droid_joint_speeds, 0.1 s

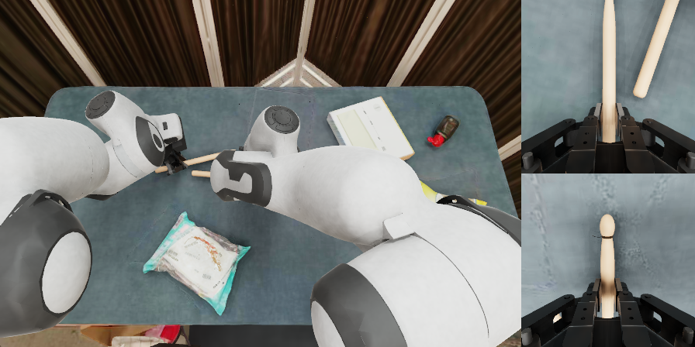R joints 17 34 10 -117 18 157 55, 542 45 32, 2 25 -97, -100 2 -1, 15. L joints 1 29 0 -123 -31 153 56, 573 237 34, 7 -24 -97, -95 -31 1, 15. Camera 212 -16 876, 37 3 -93, 5 -100 -1

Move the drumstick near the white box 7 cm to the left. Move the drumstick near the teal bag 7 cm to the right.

[0.17, 0.08, -0.03, 0.14, -0.05, -0.02, 0.18, 1.00, -0.08, 0.09, -0.03, 0.20, 0.18, -0.20, 0.26, 1.00]
